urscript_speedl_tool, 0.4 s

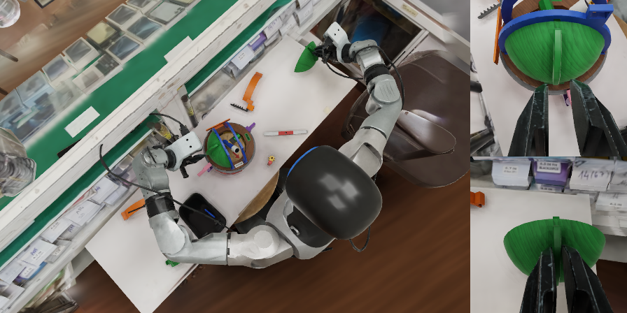R 261 820 557, -65 62 45, 59 2 81, 6. L -98 772 200, 62 72 31, 46 -1 -89, 15. Camera 919, 0 97 24, 100 0 0

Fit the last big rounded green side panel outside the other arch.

speedl(in_tool([0.001, -0.005, -0.001, 0.02, 0.00, 0.00]), a=5) # right
rq_move(255) # right
speedl(in_tool([0.000, 0.000, 0.000, 0.00, 0.00, 0.00]), a=5) # left
rq_move(212) # left
